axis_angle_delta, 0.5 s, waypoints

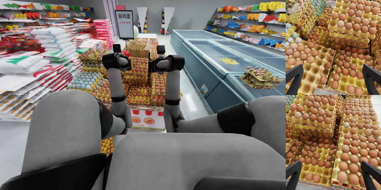R 582 -32 476, 86 9 -50, 11 -99 0, 89. L 597 216 475, 85 15 -50, 17 -99 0, 89. Base. Camera 62 62 738, 70 0 -72, 1 -100 1

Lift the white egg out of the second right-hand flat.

right position: 0.0 0.1 0.0; rotation: 0.11 0.15 -0.98 0.1; gripper: 8.9
left position: 0.0 0.0 -0.1; rotation: 0.03 0.95 0.31 0.6; gripper: 8.9
base: 2.4 -0.6 -0.3
